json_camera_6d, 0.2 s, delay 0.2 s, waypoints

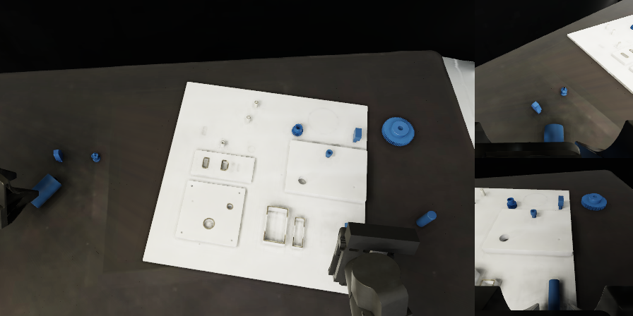R 196 153 717, 9 -57 82, 99 10 -4, 33. L -371 50 702, 50 -41 76, 81 54 -24, 53. Camera 735, 1 -42 -91
{"right": {"position": [0.196, 0.153, 0.717], "rotation": [0.059, -0.819, -0.571, 0.994, 0.098, -0.038], "gripper": 0.033}, "left": {"position": [-0.371, 0.050, 0.702], "rotation": [0.312, -0.731, -0.607, 0.806, 0.542, -0.238], "gripper": 0.053}}

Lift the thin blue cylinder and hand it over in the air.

{"right": {"position": [0.196, 0.152, 0.717], "rotation": [0.060, -0.820, -0.569, 0.994, 0.099, -0.039], "gripper": 0.003}, "left": {"position": [-0.371, 0.050, 0.702], "rotation": [0.311, -0.730, -0.609, 0.805, 0.543, -0.239], "gripper": 0.053}}
